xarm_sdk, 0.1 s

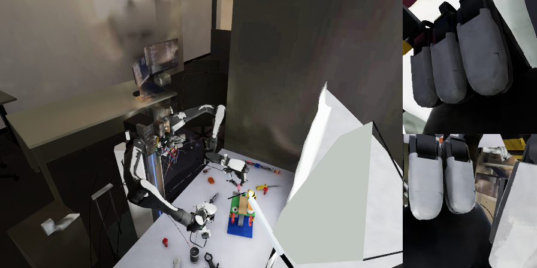R 342 -109 23, -56 2 -83, -4 -100 0, 27, tips 33 101 75, 35 48 79, 22 77 10, 38 76 -3, 52 74 -17. L 448 136 141, 47 -65 -60, 88 35 32, 14, tips 33 -89 73, 34 -48 74, 21 -71 12, 36 -70 -1, 51 -70 -13. Camera 782 -809 1092, -45 72 -53, 85 53 0
right.set_servo_cartesian([341.6, -108.8, 23.2, 179.9, 34.3, -2.3])
right.set_gripper_position(244)
right.move_thumb(33.4, 101.1, 74.9)
right.move_index(35.4, 47.8, 79.1)
right.move_middle(22.3, 77.3, 9.7)
right.move_ring(38.2, 75.7, -3.1)
right.move_little(51.8, 74.1, -17.4)
left.set_servo_cartesian([448.4, 136.4, 140.8, 152.2, 47.2, 90.3])
left.set_gripper_position(126)
left.move_thumb(32.8, -88.6, 72.5)
left.move_index(33.6, -47.5, 73.8)
left.move_middle(21.2, -70.9, 11.7)
left.move_ring(35.5, -69.9, -0.7)
left.move_little(51.1, -69.6, -12.6)

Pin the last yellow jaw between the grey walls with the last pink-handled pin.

right.set_servo_cartesian([334.2, -109.4, 18.2, 179.6, 34.4, -2.5])
right.set_gripper_position(298)
right.move_thumb(33.4, 100.4, 74.8)
right.move_index(35.4, 48.4, 78.9)
left.set_servo_cartesian([448.3, 136.1, 140.6, 152.2, 47.2, 90.3])
left.set_gripper_position(0)
left.move_thumb(33.1, -88.6, 72.3)
left.move_index(33.6, -47.4, 73.8)
left.move_ring(35.5, -69.9, -0.6)
